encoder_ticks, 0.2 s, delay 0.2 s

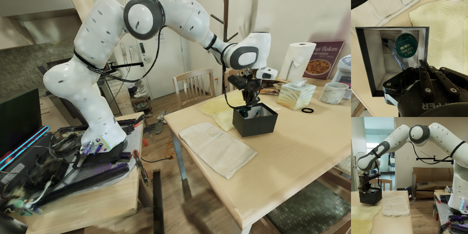R joints -4 52 3 -77 -3 129 7, 736 -22 113, 0 -1 -100, 10 99 -1, 3. Camera 311 -582 519, 5 84 -54, 97 -16 -16
2008,2637,2077,1167,2019,3517,2125,3

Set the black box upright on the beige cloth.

1994,2471,2078,902,2024,3616,2120,0
